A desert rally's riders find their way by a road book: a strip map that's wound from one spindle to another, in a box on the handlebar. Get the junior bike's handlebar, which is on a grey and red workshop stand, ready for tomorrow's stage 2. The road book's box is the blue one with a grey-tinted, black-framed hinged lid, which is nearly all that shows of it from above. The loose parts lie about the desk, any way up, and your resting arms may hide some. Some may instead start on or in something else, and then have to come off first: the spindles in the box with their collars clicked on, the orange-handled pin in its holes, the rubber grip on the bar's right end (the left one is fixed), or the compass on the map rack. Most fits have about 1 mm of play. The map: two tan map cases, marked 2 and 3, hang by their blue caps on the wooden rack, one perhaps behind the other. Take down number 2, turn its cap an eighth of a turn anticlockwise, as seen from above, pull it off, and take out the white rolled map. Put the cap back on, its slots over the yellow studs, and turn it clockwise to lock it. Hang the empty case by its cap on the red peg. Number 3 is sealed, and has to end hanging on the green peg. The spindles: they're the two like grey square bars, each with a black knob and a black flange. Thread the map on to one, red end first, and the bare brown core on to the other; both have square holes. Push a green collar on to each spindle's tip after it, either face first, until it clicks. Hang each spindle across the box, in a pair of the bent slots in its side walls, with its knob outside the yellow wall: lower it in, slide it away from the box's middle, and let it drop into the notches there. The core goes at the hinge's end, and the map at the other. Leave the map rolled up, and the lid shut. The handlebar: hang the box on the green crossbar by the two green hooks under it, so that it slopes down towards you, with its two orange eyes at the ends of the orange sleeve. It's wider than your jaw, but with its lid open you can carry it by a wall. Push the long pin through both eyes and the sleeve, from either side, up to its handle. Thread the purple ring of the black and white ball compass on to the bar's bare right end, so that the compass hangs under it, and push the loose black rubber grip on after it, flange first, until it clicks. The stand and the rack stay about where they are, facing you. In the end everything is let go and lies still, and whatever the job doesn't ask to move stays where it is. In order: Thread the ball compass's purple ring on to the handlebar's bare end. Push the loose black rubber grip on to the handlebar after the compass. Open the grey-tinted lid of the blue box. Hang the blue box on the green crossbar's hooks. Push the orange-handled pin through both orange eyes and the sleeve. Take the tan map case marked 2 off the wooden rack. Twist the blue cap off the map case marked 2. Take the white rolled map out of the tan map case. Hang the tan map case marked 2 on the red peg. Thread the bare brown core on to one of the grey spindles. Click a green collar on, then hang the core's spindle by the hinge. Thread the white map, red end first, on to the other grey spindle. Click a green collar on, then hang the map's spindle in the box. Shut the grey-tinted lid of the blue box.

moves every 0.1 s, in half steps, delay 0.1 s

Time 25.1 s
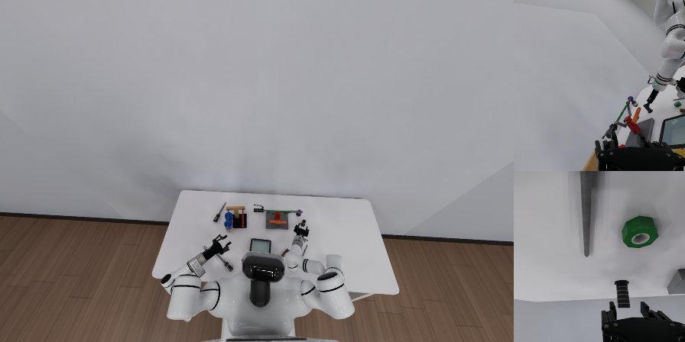C551 R571810384535550579409500541044e581738301 L459773348578499563547567442036e433746275

R514516535
R507512523
R508510519
R508510517
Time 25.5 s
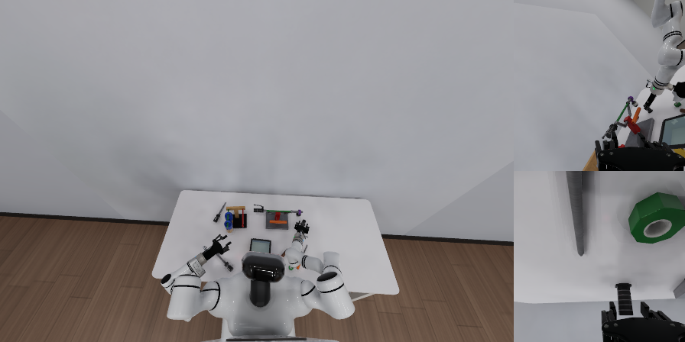C551 R573814390535550579408501540044e578738304 L459773348578499563547567442036e433746275

R508508515
R505508513
R505506510
R505504510
